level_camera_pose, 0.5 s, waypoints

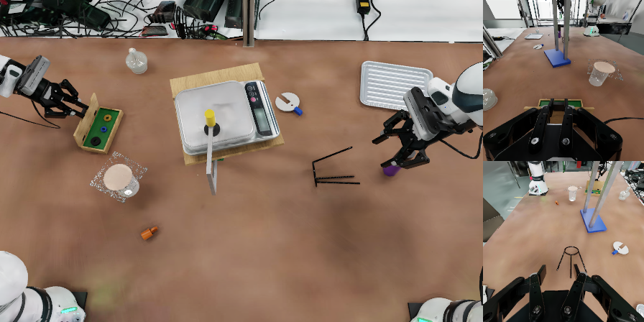R 345 782 380, -60 79 -12, -14 4 99, 64. L -507 903 590, 78 60 -19, -22 -3 -98, 27. Camera 1023, -1 91 42, 100 1 0
R586696345440579488486504599064 L373726397578560481478497402027

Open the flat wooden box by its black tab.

R585696345439578485484506599064 L373725400580557483480500402005
